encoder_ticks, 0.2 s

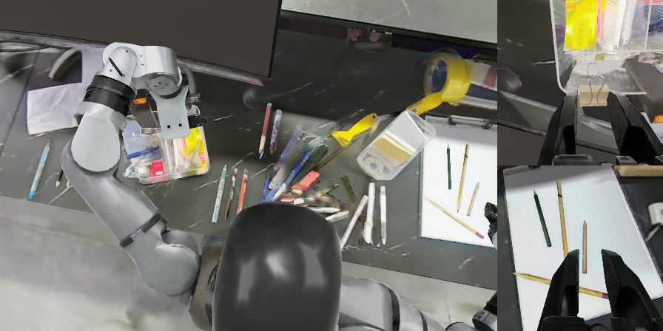R joints 21 -70 -39 14 58 47 24, 217 -456 83, 68 -18 -71, -24 -97 1, 19. L joints -117 69 -116 33 -9 -65 -69, 291 224 131, 4 2 -100, -35 94 1, 25. Camera 64 39 748, 22 4 -98, 18 -98 0
2286,1250,1605,2208,2706,2581,2321,19,720,2832,724,2422,1948,1306,1263,25

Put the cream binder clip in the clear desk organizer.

2286,1250,1605,2208,2706,2581,2321,20,721,2849,724,2382,1962,1339,1274,0
